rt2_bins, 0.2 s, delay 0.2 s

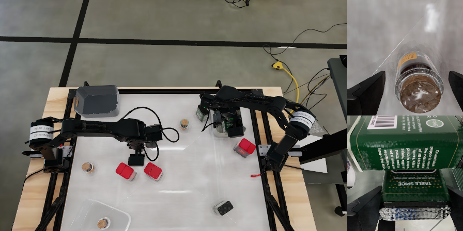R 177 -323 71, 2 -50 -87, 100 2 1, 58. L 66 118 35, 0 0 -100, -100 0 0, 64. Camera -162 -17 931, 40 -2 -92, -1 -100 2

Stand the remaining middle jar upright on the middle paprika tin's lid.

0 128 128 128 128 128 128 22 128 128 128 127 128 128 162
